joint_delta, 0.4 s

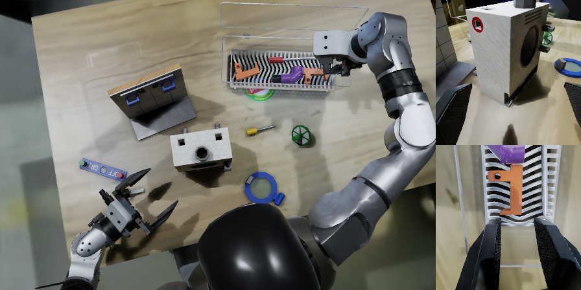R joints -49 -82 42 33 19 13 79, 270 -339 80, 14 23 -96, 87 -49 1, 26. L joints -26 81 -69 -4 -61 -44 -42, 202 94 90, 24 -96 -15, -97 -25 1, 80. Camera 100 19 931, 15 -8 -99, -46 -89 0

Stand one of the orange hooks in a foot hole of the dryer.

R520540512501490505449501 L500500500500500500500501
